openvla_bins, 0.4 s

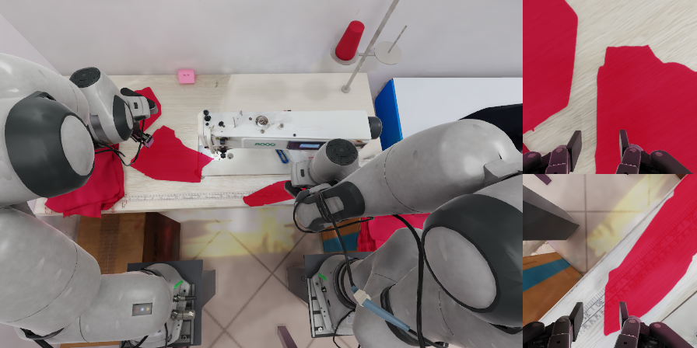R 159 58 917, -5 31 95, -74 -65 17, 43. L -419 -113 944, -5 31 95, 88 46 -11, 44. Camera 919, 5 -31 -95

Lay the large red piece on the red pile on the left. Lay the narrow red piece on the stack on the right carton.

130 125 132 128 127 126 125 129 126 132 128 128 128 126
